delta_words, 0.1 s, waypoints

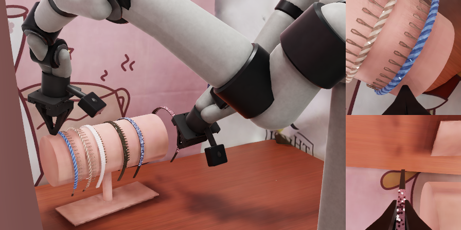R 22 429 1096, -37 77 52, -81 1 -58, 7. L -254 353 984, -16 98 15, -38 8 -92, 0. Camera 567, 0 31 95, 100 0 0

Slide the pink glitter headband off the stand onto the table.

R down 1 near 3 tipaway 0 close 7 L right 1 down 2 near 1 tipnear 1
